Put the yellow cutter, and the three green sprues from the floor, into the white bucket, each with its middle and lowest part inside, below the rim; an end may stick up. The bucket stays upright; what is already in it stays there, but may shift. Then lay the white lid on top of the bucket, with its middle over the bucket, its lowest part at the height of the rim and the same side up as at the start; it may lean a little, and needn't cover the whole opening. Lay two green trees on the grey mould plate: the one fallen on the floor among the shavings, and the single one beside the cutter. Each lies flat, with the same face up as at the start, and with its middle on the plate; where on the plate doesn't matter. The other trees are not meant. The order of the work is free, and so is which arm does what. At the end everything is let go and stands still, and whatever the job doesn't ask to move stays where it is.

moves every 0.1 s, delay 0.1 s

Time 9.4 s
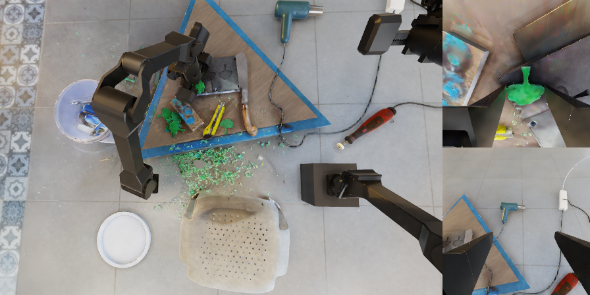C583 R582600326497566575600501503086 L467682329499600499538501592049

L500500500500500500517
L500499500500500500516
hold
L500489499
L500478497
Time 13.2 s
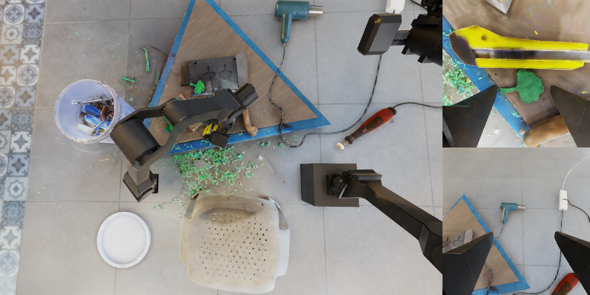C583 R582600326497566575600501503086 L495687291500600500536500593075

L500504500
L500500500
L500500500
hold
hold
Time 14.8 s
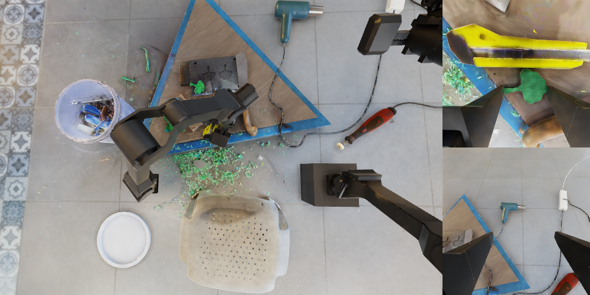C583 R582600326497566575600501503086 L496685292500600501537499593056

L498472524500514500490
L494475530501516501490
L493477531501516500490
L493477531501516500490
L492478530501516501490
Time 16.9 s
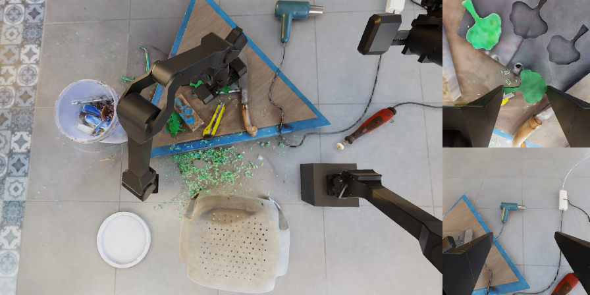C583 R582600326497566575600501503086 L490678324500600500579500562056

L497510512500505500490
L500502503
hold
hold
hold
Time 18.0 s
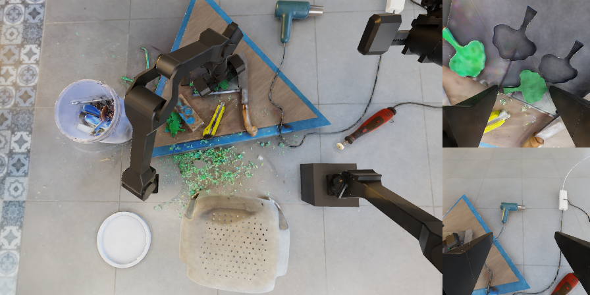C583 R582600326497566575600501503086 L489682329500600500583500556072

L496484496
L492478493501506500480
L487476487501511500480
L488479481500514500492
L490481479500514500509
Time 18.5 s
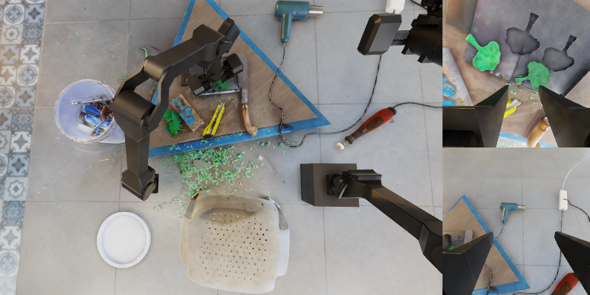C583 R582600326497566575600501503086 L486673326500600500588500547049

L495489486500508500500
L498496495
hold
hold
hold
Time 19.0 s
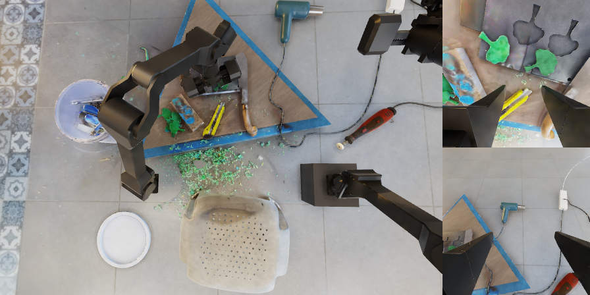C583 R582600326497566575600501503086 L484670321500600500593500538050

L501501497500502500500
L503504491500509500500
L504509481500518500500
L505514471501526501500
L504517465501531501500
L502518463501533501500
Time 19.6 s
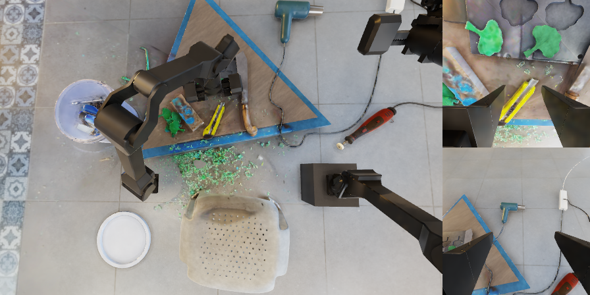C583 R582600326497566575600501503086 L485673312500600500599500512050

L500517463500532501500
L498515467500529500500
L497511474500523500500
L498506484500514500500
L499502494500505500500
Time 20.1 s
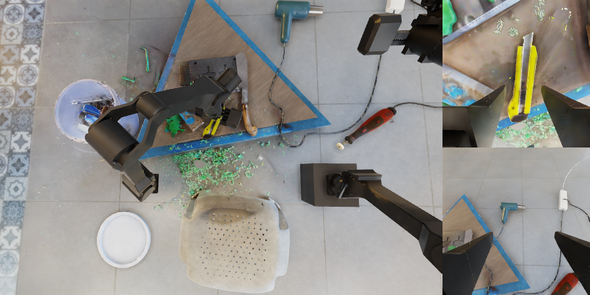C583 R582600326497566575600501503086 L484680296500600500593500464050

hold
hold
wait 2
L500506500500502500500
L500512500
L500515500500503500500
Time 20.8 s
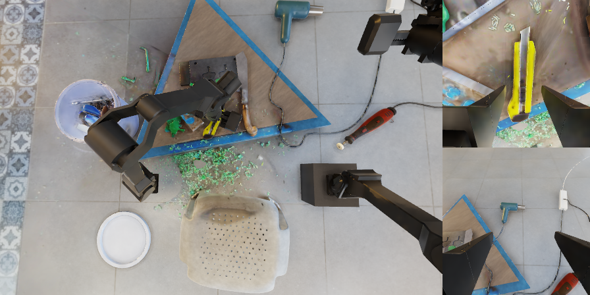C583 R582600326497566575600501503086 L484682295500600500592500461050

L499513499
L500508499
L500505500
L500503500500501500460
L500502500500500500460
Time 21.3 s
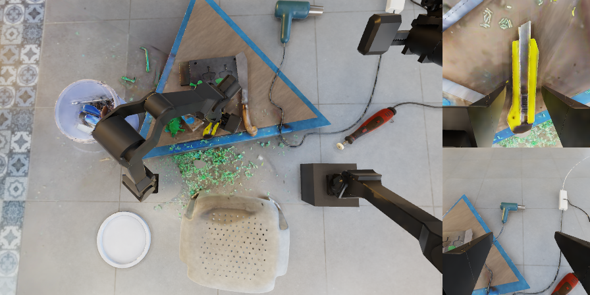C583 R582600326497566575600501503086 L484686295500600500591500459044

L499500500500500500463
L499500500500500500467
L500501500500500500467
L500501500500500500467
L497486496
L493472491
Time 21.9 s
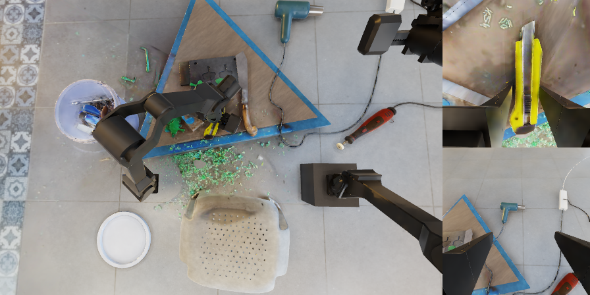C583 R582600326497566575600501503086 L484686295501600501591500459033

L477464490501499500490
L462465490501498501490
L454465493502496501490
L452466494502495501490
L451466494502494501490
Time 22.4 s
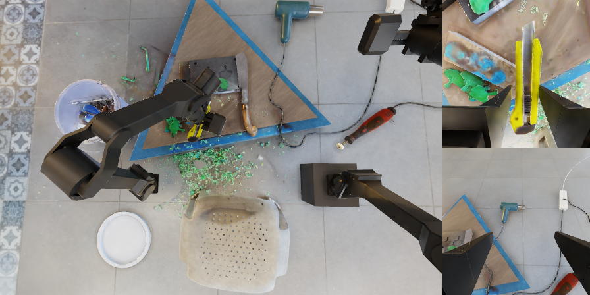C583 R582600326497566575600501503086 L469668291500600502592501462033

L452467495503494502490
L451467495503494502490
L450468496503494502490
L450467496503495501490
L451467496503495501490
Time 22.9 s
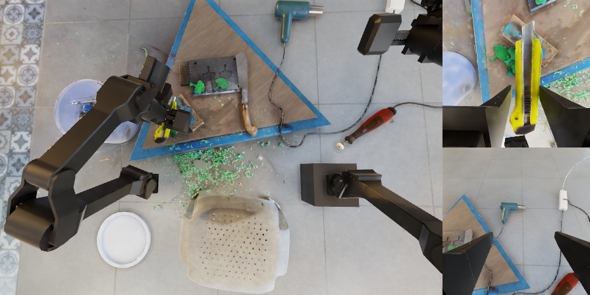C583 R582600326497566575600501503086 L445652288498600506596504472033

L451466496503494501490
L451467496503494502490
L451467496503495502490
L451467496503495502490
L451466497503494501490
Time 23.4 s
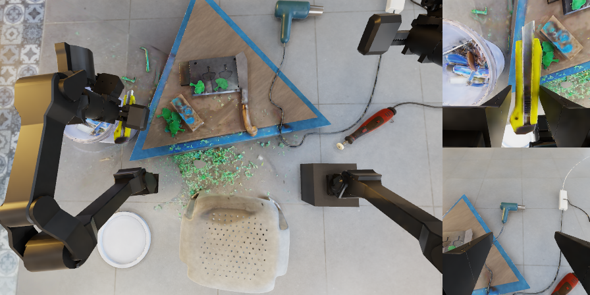C583 R582600326497566575600501503086 L420635287495599510598507482033

L451467497502494501490
L471480498501497501490
L490493499
L500500500
hold
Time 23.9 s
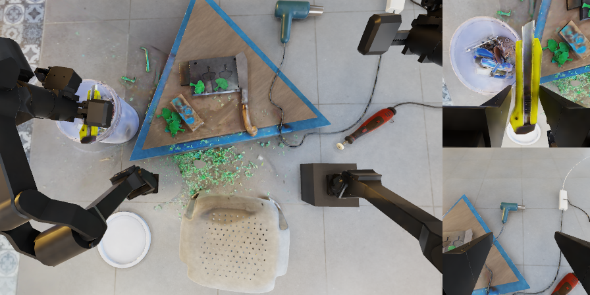C583 R582600326497566575600501503086 L405625286494599512599508487033

hold
hold
L496504504
L486516513498499499490
L473534523496498498490
L463550527495498498490
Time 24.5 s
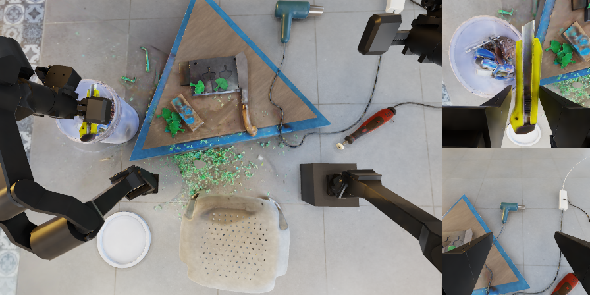C583 R582600326497566575600501503086 L402629289494599510599507488033

L458561524495498498490
L459566517495498498490
L464566509495498497490
L473555502496498497490
L483535499497499498490
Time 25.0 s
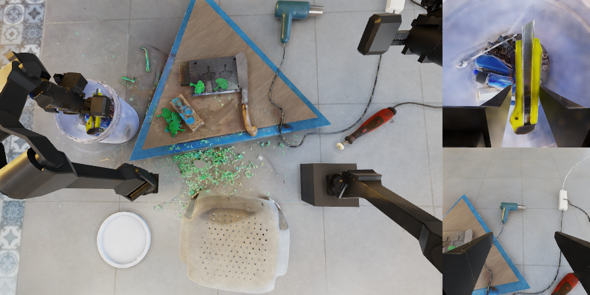C583 R582600326497566575600501503086 L383660297499600502600501492033

L494515499
L499503500
hold
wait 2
L500500500500500500514
L500499500500500501514
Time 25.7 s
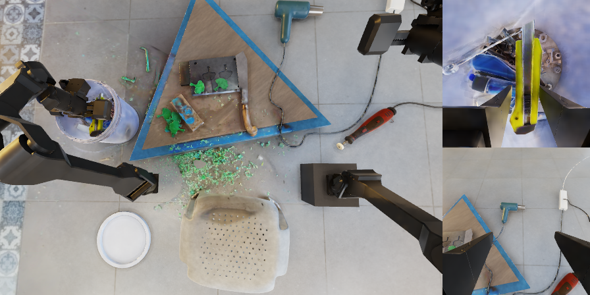C583 R582600326497566575600501503086 L381667297501600500600499492033

L500499500500500500514
hold
L502486507
L504472512
L508462526499502500476
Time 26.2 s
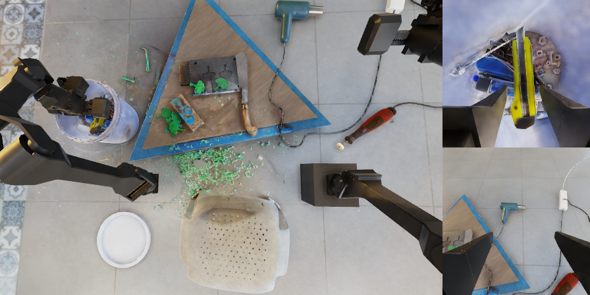C583 R582600326497566575600501503086 L381663299500600500600500492046

L512462536498501500476
L515463544498502500487
L515465544498501500508
L516466544498501500500
L517466544497501500500
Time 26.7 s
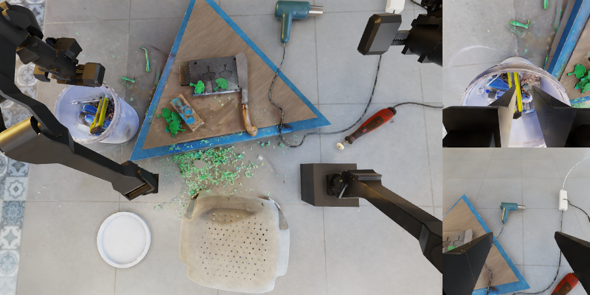C583 R582600326497566575600501503086 L387645318501600497599499489021

L510479526
L503493508
hold
hold
hold
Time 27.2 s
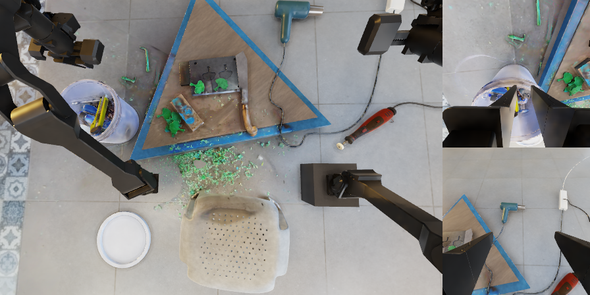C583 R582600326497566575600501503086 L390639327500600494599499489020

hold
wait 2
L503506501499501499500
L507524504494501497500
L515547506487502495500
L523566504481502494500
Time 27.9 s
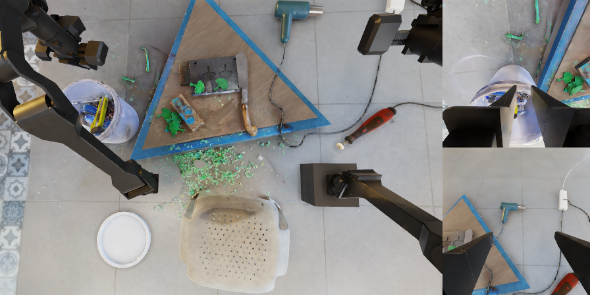C583 R582600326497566575600501503086 L392645328503599488599496487020

L528577498478502494500
L531582491476503495500
L532579483477503497500
L529568479479503498500
L523552479483502499500
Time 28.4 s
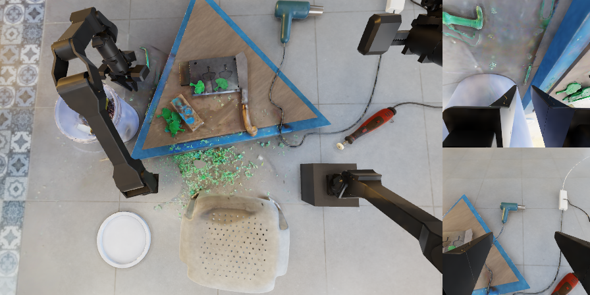C583 R582600326497566575600501503086 L407683323509587452598483487020

L513532486489501499500
L505512494496501500500
L500502500
hold
hold
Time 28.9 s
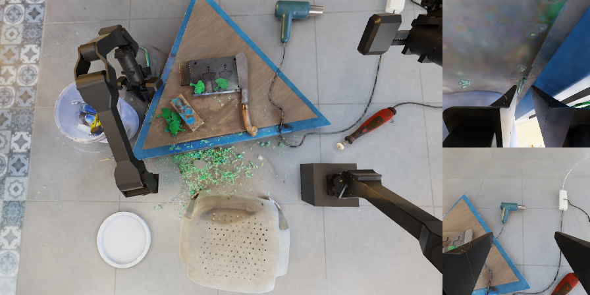C583 R582600326497566575600501503086 L412694318509581442597480487020

hold
L500502498
L501503497
L500503497
L501503498
L500504497500499500500
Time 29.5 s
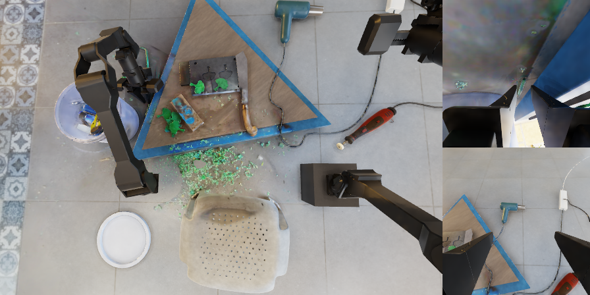C583 R582600326497566575600501503086 L412695317509581441597480487020

L500504497
L500503497
L501503498
L501504497
L501504497
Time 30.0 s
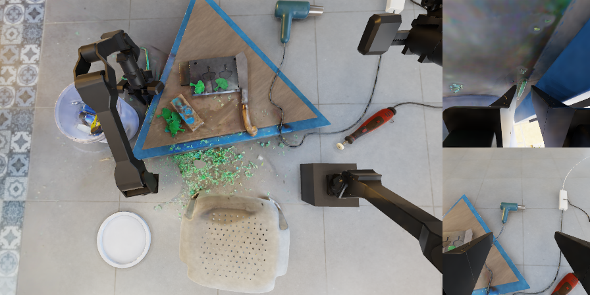C583 R582600326497566575600501503086 L412696315509581441597480488020

L500503497
L500503497499499500500
L500500500500500500500
L500500500
L501501498
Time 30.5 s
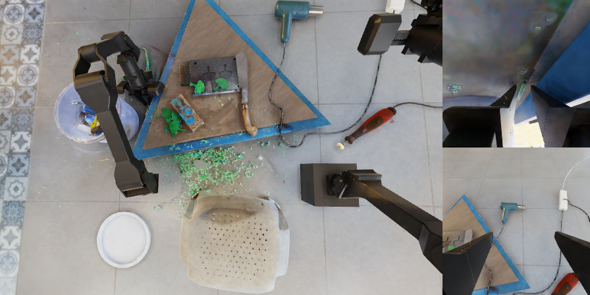C583 R582600326497566575600501503086 L412697315509581442597481488020

hold
L500502499
L500504500
L500503500499500500480
L500501500499500500480
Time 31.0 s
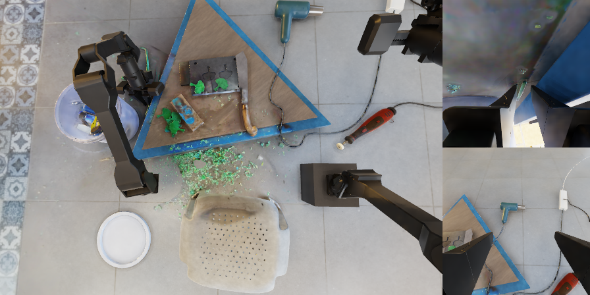C583 R582600326497566575600501503086 L412697315508581442597481488014

L500498501500500500491
L503501500
L501501500
L500500500
L502485506
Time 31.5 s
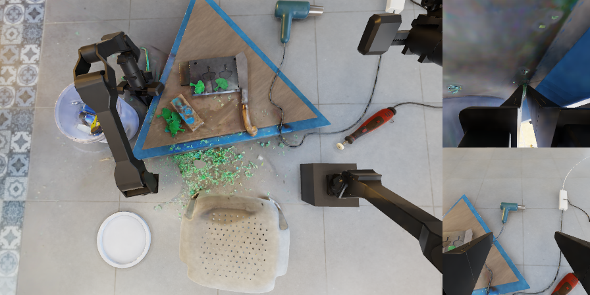C583 R582600326497566575600501503086 L412697315508581441597481488003

L502471512
L502454518507499501497
L503446518513498502497
L502443517517497503497
L502442515517497503497
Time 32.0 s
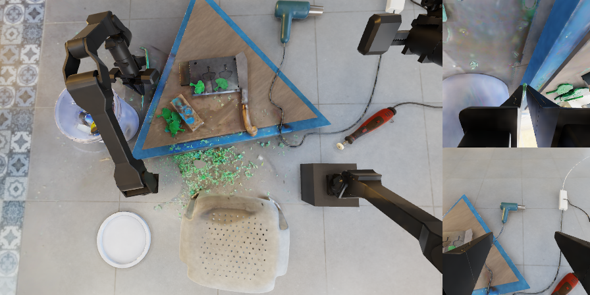C583 R582600326497566575600501503086 L413679322508587451598484488003

L500441512517497503497
L498441509518497504497
L495441504518496503497
L492441501518496503497
L486443494518497503497
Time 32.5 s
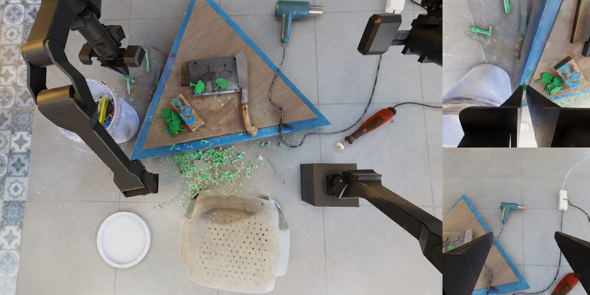C583 R582600326497566575600501503086 L412650327505598479599493490003

L482445488518497504497
L488468491510498502497
L496489497503499501497
hold
hold
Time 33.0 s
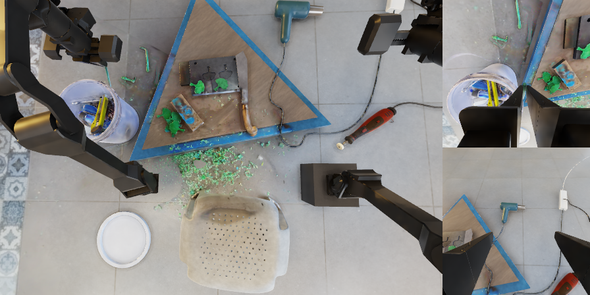C583 R582600326497566575600501503086 L407632325502600497600498492003

hold
hold
L490504498501498500497
L468517490501494500497
L442531477501489501497
L428541462501485502497
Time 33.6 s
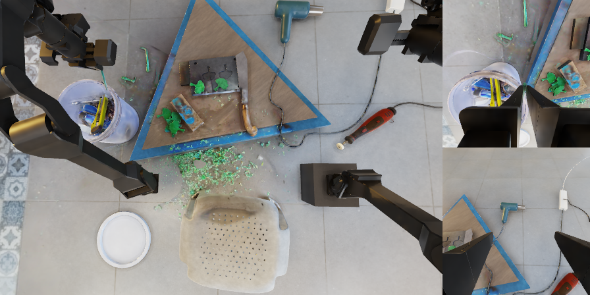C583 R582600326497566575600501503086 L399637322502600498600498499003

L432543451501485501497
L446537450501487501497
L467524465500491501497
L487510485500496501497
L497501498
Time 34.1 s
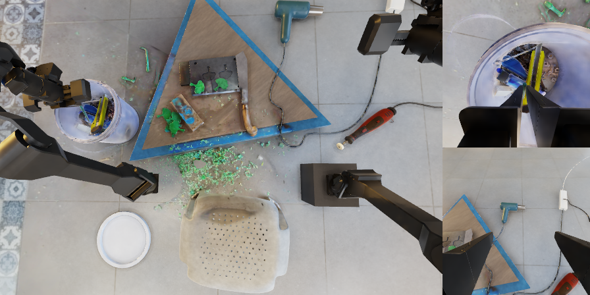C583 R582600326497566575600501503086 L373653302501600500598499520003

hold
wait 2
L500506500
L500512500
L501515500
L500516500
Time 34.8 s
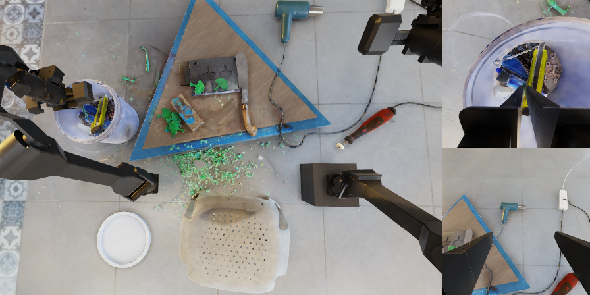C583 R582600326497566575600501503086 L373656301500600500598500520003

L500513500
L501507500500500500522
L502504499499500499522
L502488504499500499518
L502472510
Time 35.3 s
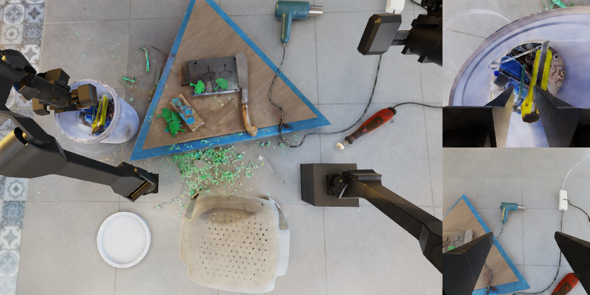C583 R582600326497566575600501503086 L373659302500600500598500520026

L499463526502502500505
L497463538503503501506
L493464545503504501500
L492467545503504500500
L495481527
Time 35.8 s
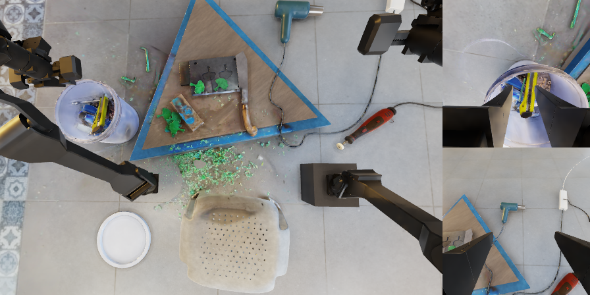C583 R582600326497566575600501503086 L371643318500600503599500516031

L499494509
hold
hold
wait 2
L502506507
L508519525
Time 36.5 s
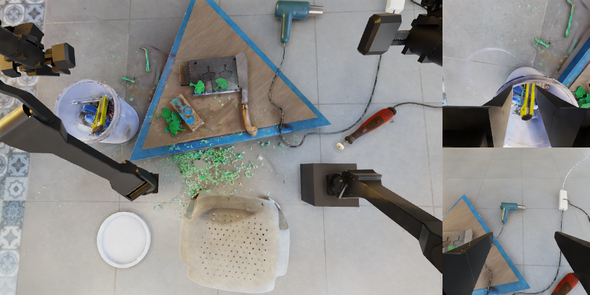C583 R582600326497566575600501503086 L370640323500600504599499514030

L518537548
L530554565501501500500
L543569571502502500500
L556576570
L564577562502501500500
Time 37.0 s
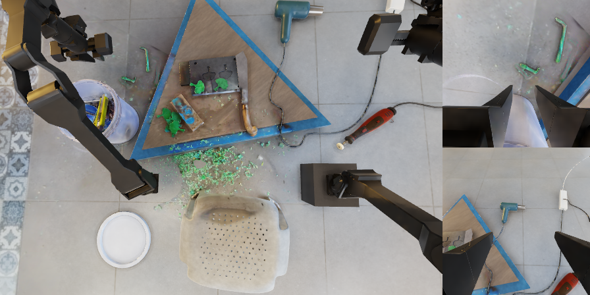C583 R582600326497566575600501503086 L385665349500600505599499512030

L563571547502501500500
L553558532
L533536518
L512513508
L501502502
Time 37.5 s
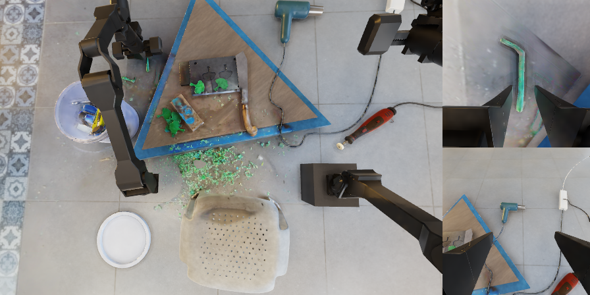C583 R582600326497566575600501503086 L410694365500600506599500511030

hold
hold
hold
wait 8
L499505502500502500500
L499510503
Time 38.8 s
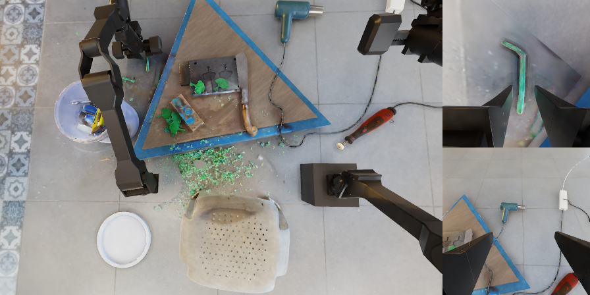C583 R582600326497566575600501503086 L409694366499600507599500511030

L500512503
L500514502
L500510501
L500507501
L501504500500501500470
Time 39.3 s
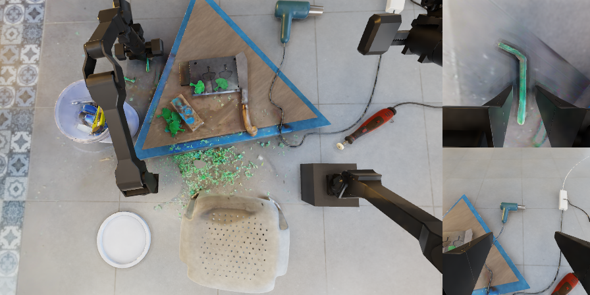C583 R582600326497566575600501503086 L409698367499600506600500510030

L500504499500500500470
L499504499500500500484
L494497502502499501492
L497501498500500500492
L498503498499500500492
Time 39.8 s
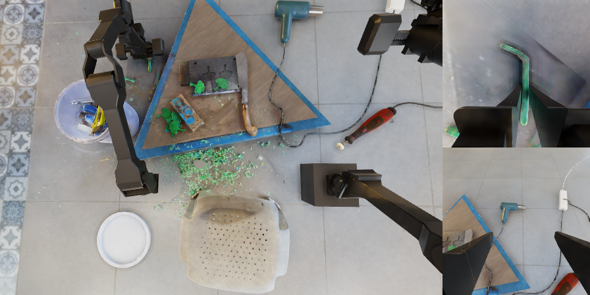C583 R582600326497566575600501503086 L410698367501600508600498509008

L501489496
L504475494
L506461487500502501492
L509453483502504501492
L506454475502505502492
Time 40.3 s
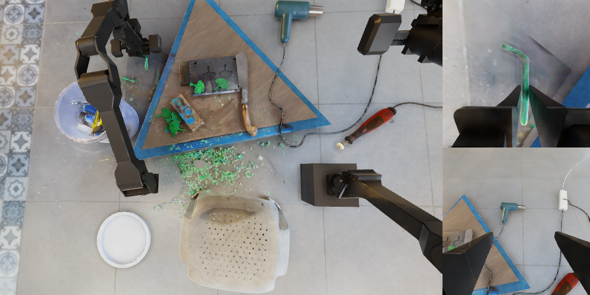C583 R582600326497566575600501503086 L411687364500600507600500508008

L502456472502506502492
L498457468501506502492
L496458467502506502492
L494461465502506502492
L492463463502507503492
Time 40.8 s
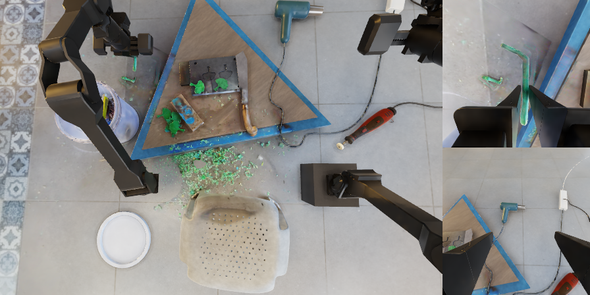C583 R582600326497566575600501503086 L411665350498599511600502498008

L490464462502507503492
L490464461501506503492
L488465461501506503492
L488466460501506503492
L487467460502506503492
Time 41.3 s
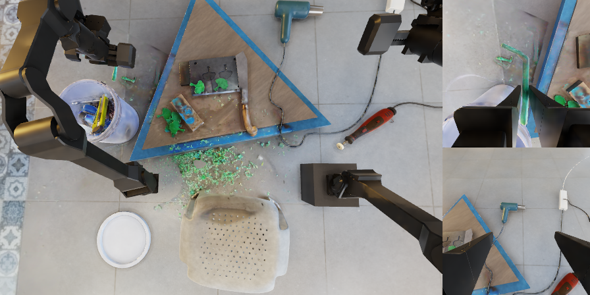C583 R582600326497566575600501503086 L406645332495599515599507487008

L487468459501506503492
L486469459501507503492
L485469458501506503492
L485470459501506503492
L484470458501506503492
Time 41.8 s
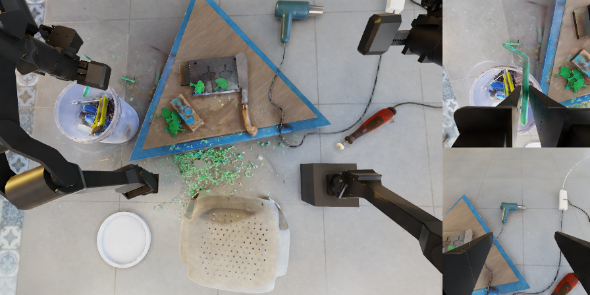C583 R582600326497566575600501503086 L398628312491598519597513477008

L491482475501504502492
L497494492
L502501501
hold
hold
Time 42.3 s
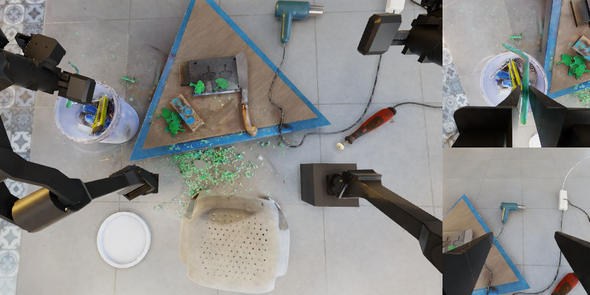C583 R582600326497566575600501503086 L395621303490597521595515473008

hold
L494510501498500500492
L479533505494502499492
L463562504490504498492
L455583496487506496492
L458589485487506495492
L469578480490505495492
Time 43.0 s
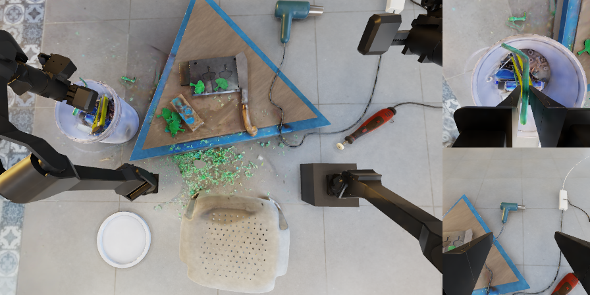C583 R582600326497566575600501503086 L381648303496600508594506466008

L483552483494503496492
L495522493497502498492
L499503499
hold
hold
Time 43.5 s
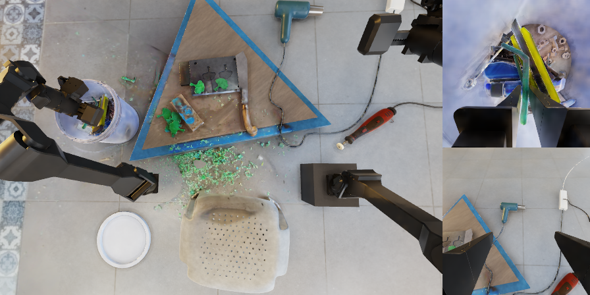C583 R582600326497566575600501503086 L375665297501600500592499462008

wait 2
L500503501
L500505500
L500503500500500500517
L500501500500500500517
L500487504501502500516
